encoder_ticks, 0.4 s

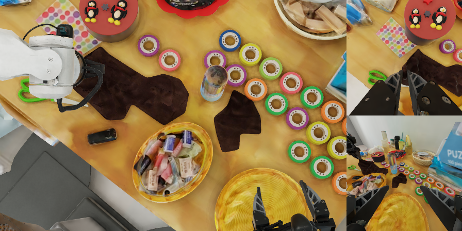R joints -107 -59 124 -112 4 31 74, 372 -303 177, 59 59 -55, 71 -71 -1, 82. L joints 22 -33 1 -118 -147 -10 81, 342 193 81, 18 13 -98, 55 -83 0, 9. Camera 238 -145 1252, 13 9 -99, 58 -81 0
836,1376,3456,777,2089,2398,2894,82,2304,1668,2063,703,375,1933,2974,9

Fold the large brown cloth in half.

836,1376,3456,777,2089,2398,2894,82,2181,1599,2116,616,420,1927,3037,0
